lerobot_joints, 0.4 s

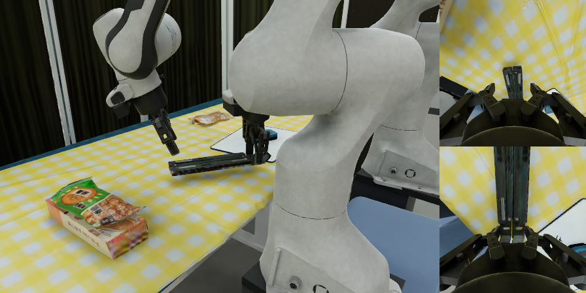R joints -84 -8 128 -159 24 163 -83, 297 -21 47, -1 0 -100, 85 -53 -1, 58. L joints -39 8 36 -142 -32 130 -76, 412 171 104, -22 -32 -92, 80 -61 2, 85. Camera -184 667 412, 61 -69 -38, -75 -66 0
{"right_j1.pos": -84.1, "right_j2.pos": -8.3, "right_j3.pos": 127.5, "right_j4.pos": -159.3, "right_j5.pos": 24.3, "right_j6.pos": 162.9, "right_j7.pos": -83.3, "right_grip.pos": 68, "left_j1.pos": -39.0, "left_j2.pos": 7.7, "left_j3.pos": 35.7, "left_j4.pos": -141.5, "left_j5.pos": -31.6, "left_j6.pos": 130.5, "left_j7.pos": -76.2, "left_grip.pos": 100}

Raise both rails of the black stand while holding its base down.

{"right_j1.pos": -91.0, "right_j2.pos": -13.6, "right_j3.pos": 137.6, "right_j4.pos": -157.2, "right_j5.pos": 36.5, "right_j6.pos": 164.0, "right_j7.pos": -91.7, "right_grip.pos": 20, "left_j1.pos": -37.9, "left_j2.pos": 8.3, "left_j3.pos": 36.1, "left_j4.pos": -141.3, "left_j5.pos": -34.3, "left_j6.pos": 129.2, "left_j7.pos": -77.6, "left_grip.pos": 100}
